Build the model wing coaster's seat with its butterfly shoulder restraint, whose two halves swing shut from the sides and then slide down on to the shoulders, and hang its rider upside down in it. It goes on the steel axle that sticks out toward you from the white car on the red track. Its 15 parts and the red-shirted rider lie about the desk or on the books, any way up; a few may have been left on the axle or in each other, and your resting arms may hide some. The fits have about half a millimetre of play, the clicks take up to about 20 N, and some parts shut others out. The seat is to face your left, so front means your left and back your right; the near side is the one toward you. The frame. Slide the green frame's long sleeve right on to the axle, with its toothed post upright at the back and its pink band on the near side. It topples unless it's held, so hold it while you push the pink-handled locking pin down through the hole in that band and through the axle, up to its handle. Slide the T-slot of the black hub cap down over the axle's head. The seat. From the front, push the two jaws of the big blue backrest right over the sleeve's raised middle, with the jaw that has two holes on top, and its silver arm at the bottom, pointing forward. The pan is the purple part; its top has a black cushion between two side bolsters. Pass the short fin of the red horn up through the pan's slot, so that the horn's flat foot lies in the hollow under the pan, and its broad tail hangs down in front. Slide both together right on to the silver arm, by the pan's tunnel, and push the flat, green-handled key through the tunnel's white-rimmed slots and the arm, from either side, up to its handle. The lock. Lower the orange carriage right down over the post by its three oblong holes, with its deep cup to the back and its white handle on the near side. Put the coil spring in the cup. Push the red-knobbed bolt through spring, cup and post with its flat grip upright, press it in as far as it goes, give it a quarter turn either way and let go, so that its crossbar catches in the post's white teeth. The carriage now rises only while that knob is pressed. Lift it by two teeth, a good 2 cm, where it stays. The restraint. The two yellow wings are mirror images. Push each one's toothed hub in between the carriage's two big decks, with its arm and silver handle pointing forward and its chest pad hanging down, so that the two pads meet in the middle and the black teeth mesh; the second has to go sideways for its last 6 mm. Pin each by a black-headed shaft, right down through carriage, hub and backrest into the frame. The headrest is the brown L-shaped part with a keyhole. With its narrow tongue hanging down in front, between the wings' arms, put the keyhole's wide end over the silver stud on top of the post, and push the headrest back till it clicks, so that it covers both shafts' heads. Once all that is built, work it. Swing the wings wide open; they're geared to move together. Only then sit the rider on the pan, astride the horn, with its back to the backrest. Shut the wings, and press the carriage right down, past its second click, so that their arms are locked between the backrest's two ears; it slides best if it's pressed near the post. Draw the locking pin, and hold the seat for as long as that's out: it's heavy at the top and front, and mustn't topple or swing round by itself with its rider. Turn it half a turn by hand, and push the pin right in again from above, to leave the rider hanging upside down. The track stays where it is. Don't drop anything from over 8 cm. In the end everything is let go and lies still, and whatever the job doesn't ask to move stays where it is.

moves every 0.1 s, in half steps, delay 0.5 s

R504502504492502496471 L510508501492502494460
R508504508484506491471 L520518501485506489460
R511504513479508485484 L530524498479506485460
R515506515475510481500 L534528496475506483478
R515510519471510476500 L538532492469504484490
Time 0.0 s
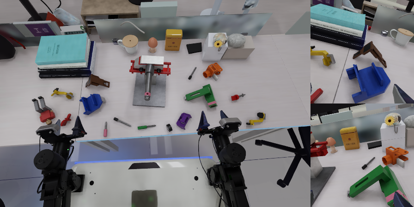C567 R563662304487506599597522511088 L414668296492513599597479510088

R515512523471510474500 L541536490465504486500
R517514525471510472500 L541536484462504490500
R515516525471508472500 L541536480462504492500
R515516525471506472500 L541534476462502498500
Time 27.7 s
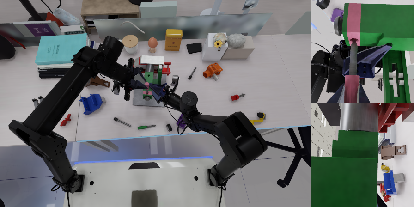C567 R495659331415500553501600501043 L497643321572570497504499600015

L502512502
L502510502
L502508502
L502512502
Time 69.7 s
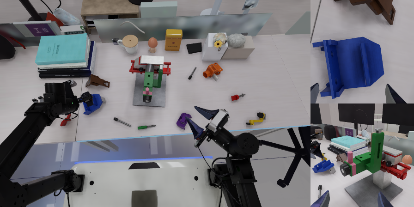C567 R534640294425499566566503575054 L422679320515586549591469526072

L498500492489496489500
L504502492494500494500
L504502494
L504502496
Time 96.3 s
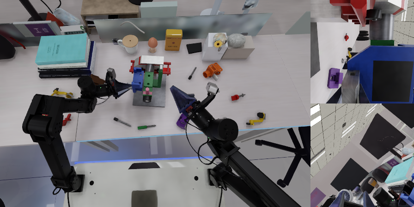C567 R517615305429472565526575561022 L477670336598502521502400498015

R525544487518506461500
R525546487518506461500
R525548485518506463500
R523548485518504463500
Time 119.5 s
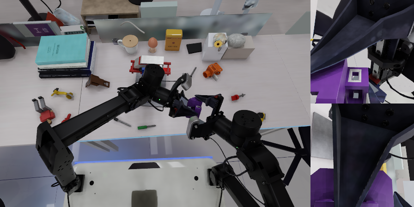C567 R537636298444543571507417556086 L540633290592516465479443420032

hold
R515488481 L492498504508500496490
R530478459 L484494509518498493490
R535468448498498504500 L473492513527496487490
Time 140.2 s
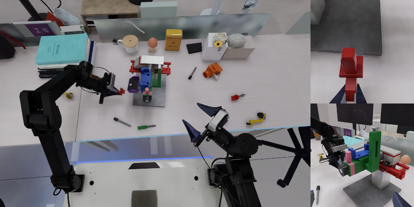C567 R534640295426499567567503574086 L461690337583556496497498400010

L522478499500500492492
L522474499500500492492
L520474499500500494492
L520474499500500494492
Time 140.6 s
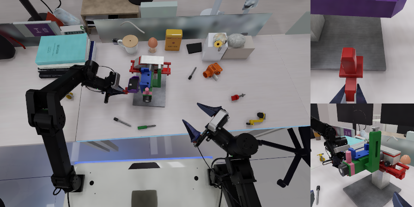C567 R534640295426499567567503574086 L467689337584553495494501400010

L514478499500500494492
L508482500
L506482500
L506482500
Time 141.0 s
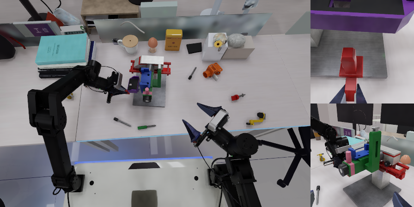C567 R534640295426499567567503574086 L470689337585553495494501400010

L504482500
L504482500
L504486500
L504490500
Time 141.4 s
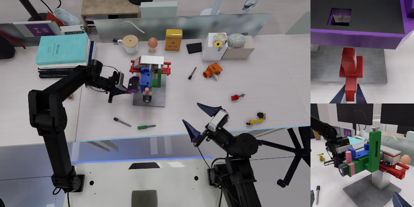C567 R534640295426499567567503574086 L471688337585553495494500400010

L502494500
hold
hold
hold
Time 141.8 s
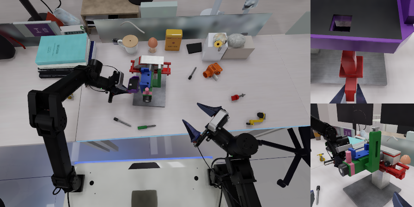C567 R534640295426499567567503574086 L471687337586551495494501400010

hold
L506500500498502496492
L512500501496502492492
L512502499496502492492
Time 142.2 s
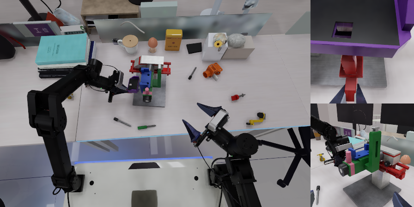C567 R534640295426499567567503574086 L472686337586551495494501400010

L506508498
L502508500
L500506502
L500500502
L500498500
L498496498
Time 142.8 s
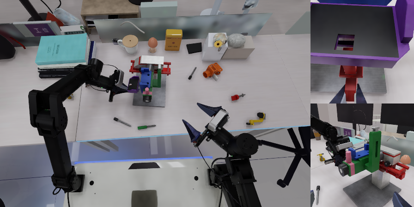C567 R534640295426499567567503574086 L473684337588547494493500400010

L498494498
L498492500
L500488500
L500488500
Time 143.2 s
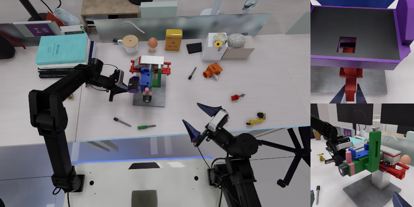C567 R534640295426499567567503574086 L473684338588547494493500400010

L498486500
L498486500
L498486500
L498486500
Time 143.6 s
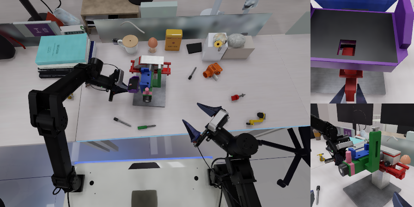C567 R534640295426499567567503574086 L473683337588547493493499400010

L500484500
L500480500
L498480502
L498486502
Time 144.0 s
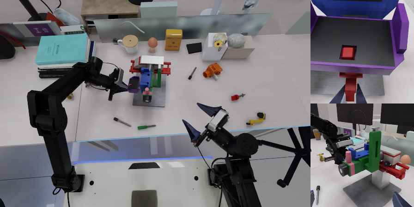C567 R534640295426499567567503574086 L473681337588547493493499400010

L498486500
L498484500
L498480500
L498486500
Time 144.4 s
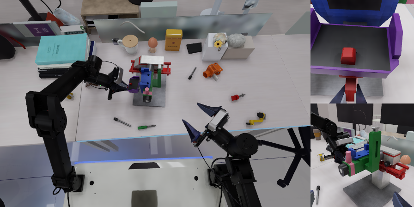C567 R534640295426499567567503574086 L473678337588547493493499400010

L498492500
L500496500
L500496500
L500496500
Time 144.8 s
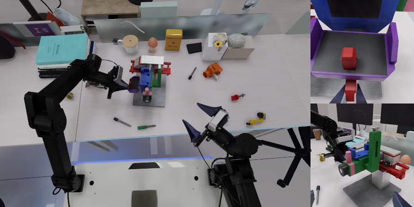C567 R534640295426499567567503574086 L473676337588547493493498400010

L500496500
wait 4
L500500500
L500502498
L504502498
L508502498
L510500499
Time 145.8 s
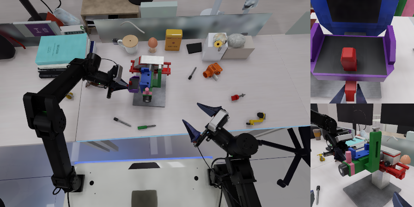C567 R534640295426499567567503574086 L473675337588547493493499400010

L512500499
L512500499
L514500499
L512500499
L512500499
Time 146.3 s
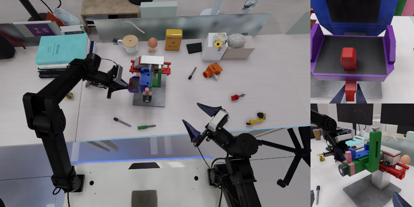C567 R534640295426499567567503574086 L474676337588547494493500400010

L514500499
L516500499
L512500499
L506500498
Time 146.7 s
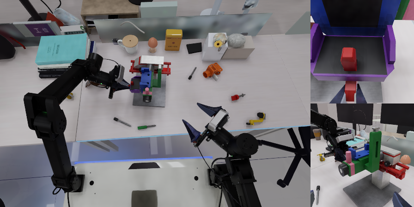C567 R534640295426499567567503574086 L476675337588547494493500400010

L504500498
L504500500
L504500500
L504500498
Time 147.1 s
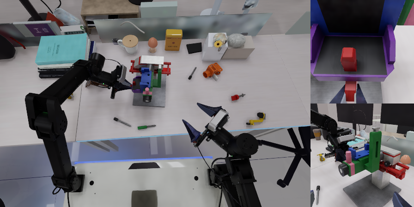C567 R534640295426499567567503574086 L478675337588547494493500400010

hold
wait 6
L508494496502502498492
L512492493502504496492
L514490491500506494492
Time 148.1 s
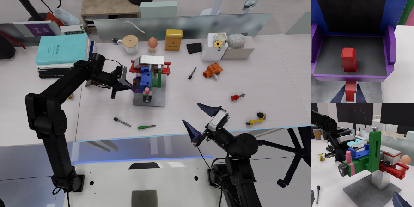C567 R534640295426499567567503574086 L478675337588547494493499400010

L514490491500506494492
L514490491498506494492
L508492494498504496492
L504496496498502496492
L500498498498500496492
L498500500498500498492
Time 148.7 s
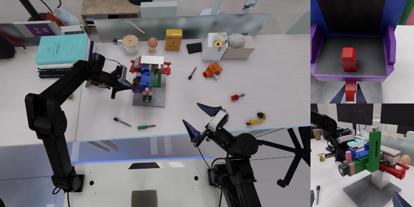C567 R534640295426499567567503574086 L478675337588548494494500400010

hold
hold
hold
hold
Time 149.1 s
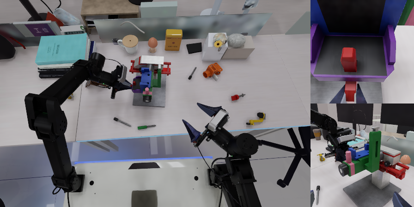C567 R534640295426499567567503574086 L478675337587548494493500400010

L498500500498500498514
L498500500498500498512
L498500500500500498508
L494510502
L494508502
L494508502
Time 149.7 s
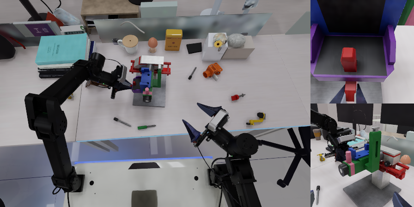C567 R534640295426499567567503574086 L478675337588548494493500400012

L496506502
L496504502
L498504502
hold
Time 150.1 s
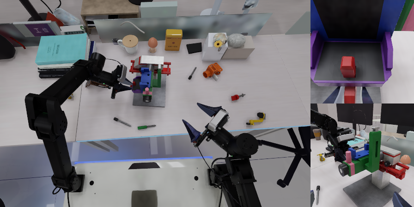C567 R534640295426499567567503574086 L479674336589546493493500400020

hold
hold
hold
L478488501
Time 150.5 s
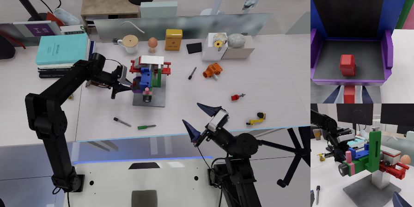C567 R534640295426499567567503574086 L478675336588547493493500400020

L458476502
L447478487498498502500
L448488469496496504500
L475506447494494506510
L497520438496492508510
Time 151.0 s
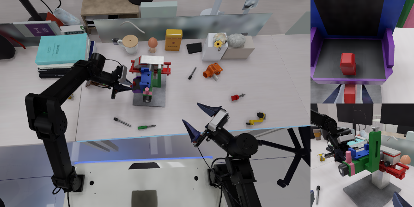C567 R534640295426499567567503574086 L478675336588547493492500400020

L511526444498492508506
L513528449500490508500
L511532448500490506500
L512530453500490506500
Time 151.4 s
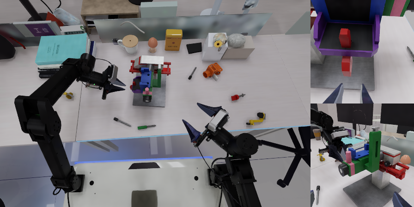C567 R534640295426499567567503574086 L468674330587550495497496400027

L512530453504490504500
L515532449506490504500
L514530455506490504500
L514528457506490502500
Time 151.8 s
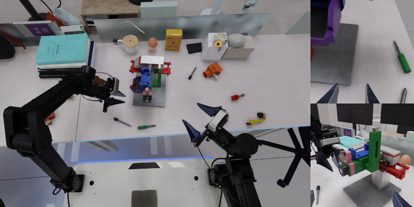C567 R534640295426499567567503574086 L470679319584554498501495400030

L514524457506490498500
L512520463506490498500
L509512476506492498500
L507508482506492498500
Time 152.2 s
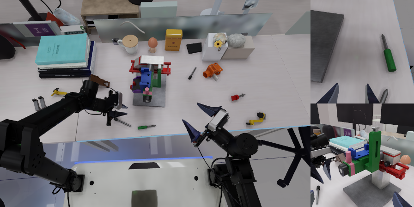C567 R534640295426499567567503574086 L472686307582557503507496400030

L505508482506494498500
L505506484504494498500
L505502488504496498500
L505502490
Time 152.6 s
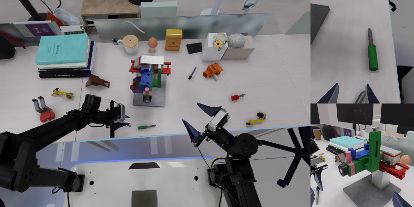C567 R534640295426499567567503574086 L474691298582557509512499401030

L502502492504496498500
L503504490
L502502492
L502500496
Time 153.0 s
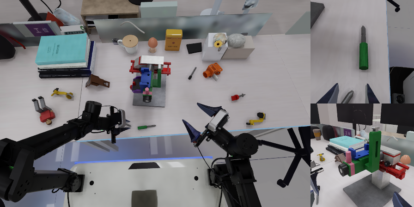C567 R534640295426499567567503574086 L475692294582556512514501401030

hold
hold
hold
hold
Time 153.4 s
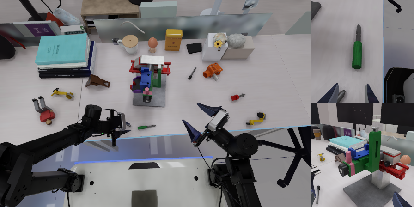C567 R534640295426499567567503574086 L475693291582556514516502401030

hold
hold
hold
L522512503
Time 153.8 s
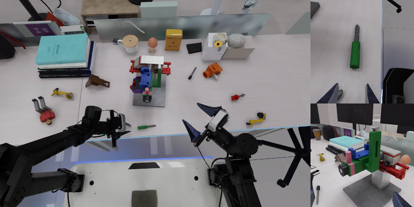C567 R534640295426499567567503574086 L475693291582555514516502401030

L538522506
L532518506500500498500
L526512509
L526512509
L526514509
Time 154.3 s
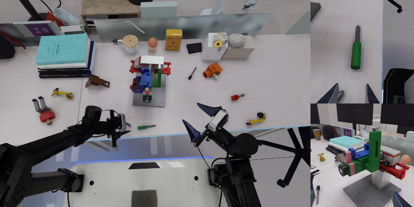C567 R534640295426499567567503574086 L476694292582555514516502401030

L522510509
L514506507
L512504507
L512506507
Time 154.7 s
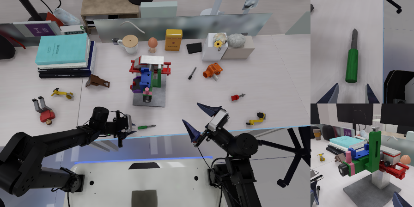C567 R534640295426499567567503574086 L482698292582555514515502401030

L514508505
L514508505
L512506507
L508504506502500498471
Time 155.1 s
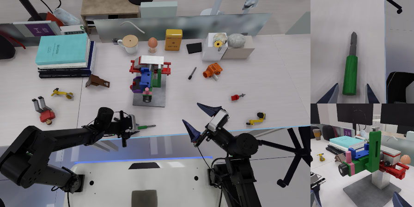C567 R534640295426499567567503574086 L485700293582555514516502401030

L504502504502500498471
L502500502500500500485
L500500500500500500488
L500500500500500500488
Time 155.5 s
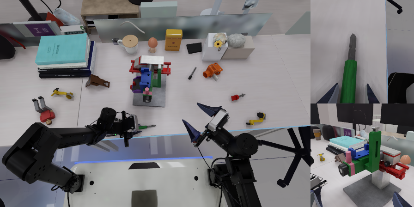C567 R534640295426499567567503574086 L488701293582555514515502401030

L500500502500500500488
hold
hold
hold
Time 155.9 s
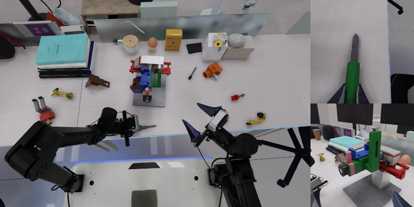C567 R534640295426499567567503574086 L488701294583555514516502401014

hold
L500472500
L500446500
L502436504496492502490
L500444504492484504490
L500470506486472503490
L501492510482464503490
L501502514482460501490
L501498518484460497490
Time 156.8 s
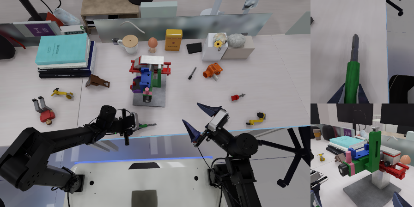C567 R534640295426499567567503574086 L488693295583554516517503401014

L501492520486460493490
L503488518488460491490
L501486516489460489490
L499484518489458487490
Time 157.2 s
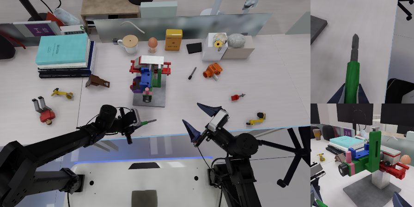C567 R534640295426499567567503574086 L489690296577558526535494407014

L499484518491458486490
L499482516491460484490
L497480516491462482490
L495478516493462480490
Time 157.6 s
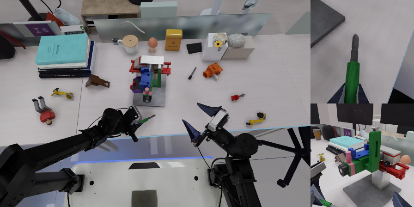C567 R534640295426499567567503574086 L490689298571559539556486419014

L495476514493462478490
L495476514493462476490
L495474514493462474490
L493474512495464474490
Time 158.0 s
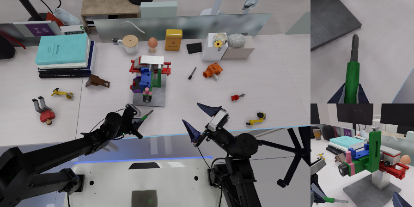C567 R534640295426499567567503574086 L490686300565556552573475436013

L491472510495464474490
L491472510495464472490
L489472509496466470490
L489472509498466470490
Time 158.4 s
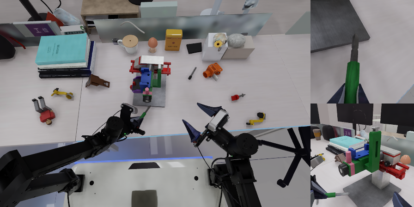C567 R534640295426499567567503574086 L489683302559551563581462455014

L488470507498468468490
L488470505498468468490
L487472511498470470490
L489474517497474472490
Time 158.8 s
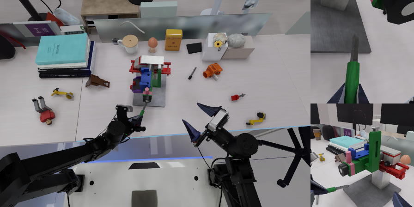C567 R534640295426499567567503574086 L489679303552545572581447474014

L491482524501482480490
L497486526503490490490
L499490524502496496490
L499490522
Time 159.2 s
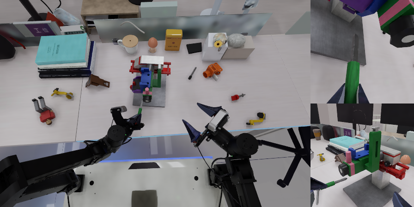C567 R534640295426499567567503574086 L488675304546538580573433490014

L501494518
L501494518
L501492518504498498490
L501492512
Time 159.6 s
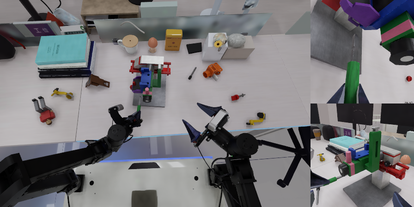C567 R534640295426499567567503574086 L487673307543535583569427495014

L502490506
L500492504
L500492504
L500492504
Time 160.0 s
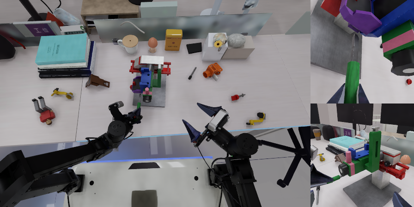C567 R534640295426499567567503574086 L487674310543535583568427496014

L500492504
L500494504
L498496502
hold
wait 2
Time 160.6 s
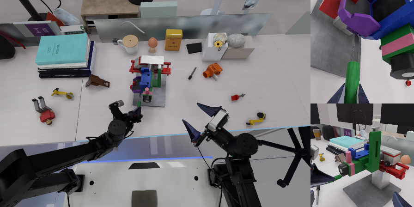C567 R534640295426499567567503574086 L488673311543534583568427495014

hold
L500502500499500486490
L498502500497500474490
L500504498497500478490
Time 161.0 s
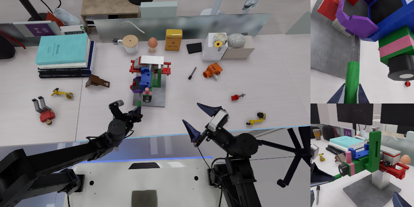C567 R534640295426499567567503574086 L487673311543534584568427495014

L504502498499502490490
L504500502
L504504504
L504504508
L506502508
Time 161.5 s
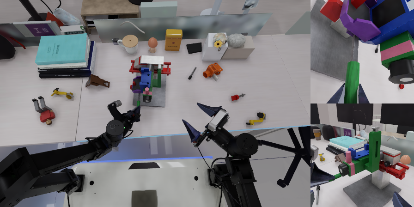C567 R534640295426499567567503574086 L487673311545530584560420496014

L506502508
L506502508
L504502508
L503502510
